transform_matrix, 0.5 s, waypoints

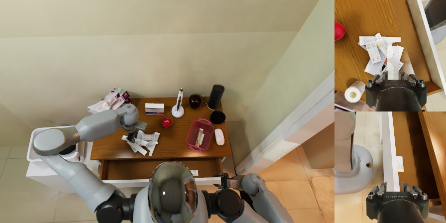R 178 -286 -36, 29 43 -86, 96 -8 28, 40. L 400 183 101, 0 0 -100, -94 35 0, 31. Camera -100 25 1240, 52 -3 -85, -5 -100 1
right matrix: -0.048 0.957 0.287 0.178 0.901 -0.083 0.426 -0.286 0.431 0.278 -0.858 -0.036; gripper: 0.040
left matrix: -0.346 -0.938 0.003 0.400 -0.938 0.346 0.003 0.183 -0.004 -0.002 -1.000 0.101; gripper: 0.031

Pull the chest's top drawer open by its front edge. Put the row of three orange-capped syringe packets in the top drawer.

right matrix: -0.269 0.942 0.202 0.213 0.908 0.179 0.378 -0.283 0.320 0.285 -0.904 0.095
left matrix: -0.062 -0.998 0.001 0.286 -0.998 0.062 -0.001 0.260 0.001 -0.001 -1.000 0.070; gripper: 0.024
